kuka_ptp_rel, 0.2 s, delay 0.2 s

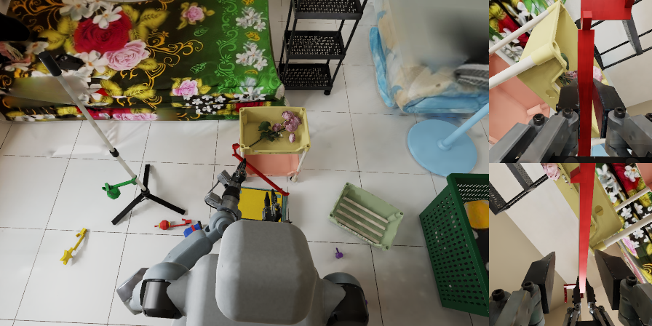R joints -85 68 -10 110 132 25 -34, 414 -64 374, 99 11 3, -3 50 -87, 37. L joints 62 -62 10 -115 -76 -22 -30, 531 51 421, 97 -21 -15, 3 -50 87, 12. Camera -48 40 1535, 45 1 -89, 6 -100 2

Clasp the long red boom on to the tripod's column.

R: PTP_REL {A1 -0.15, A2 -0.02, A3 0.09, A4 0.16, A5 -0.09, A6 -0.06, A7 0.05}
R: GRIP(37.1)
L: GRIP(0.0)
